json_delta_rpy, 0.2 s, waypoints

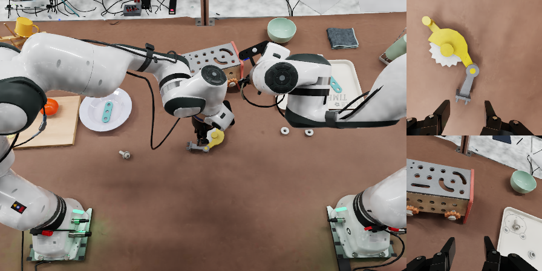R 420 -166 271, 64 0 -77, 31 -92 25, 44. L 260 31 120, -4 14 -99, -99 -17 1, 50. Camera -188 -2 1049, 44 2 -90, -1 -100 -2

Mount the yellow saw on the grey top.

{"right": {"position": {"x": -0.2, "y": 0.1, "z": -0.4}}, "left": {"position": {"x": -2.4, "y": -15.5, "z": -11.8}, "rotation": {"roll": -1.3, "pitch": -3.2, "yaw": -8.4}, "grip": 0.55}}
